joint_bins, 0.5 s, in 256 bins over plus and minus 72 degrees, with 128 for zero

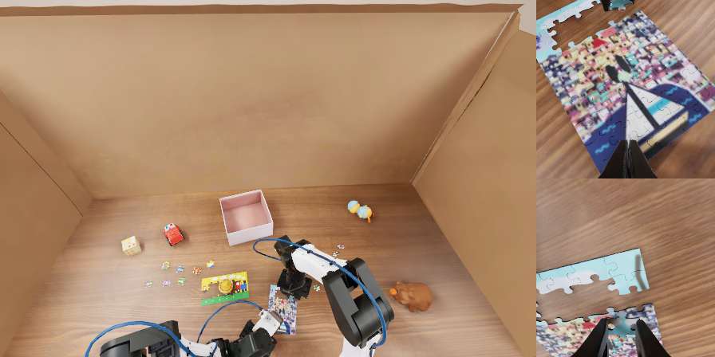R joints 24 104 60 -53 -6 49, 241 -121 30, -16 5 -99, -44 -90 2, 18. L joints -72 95 20 28 -20 -18, 151 -42 16, 51 -51 -69, -71 -70 -1, 2. Camera -47 -32 909, 70 -3 -72, -6 -100 -1

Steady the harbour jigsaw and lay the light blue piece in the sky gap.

133 129 126 133 131 121 46 128 128 128 128 128 128 7
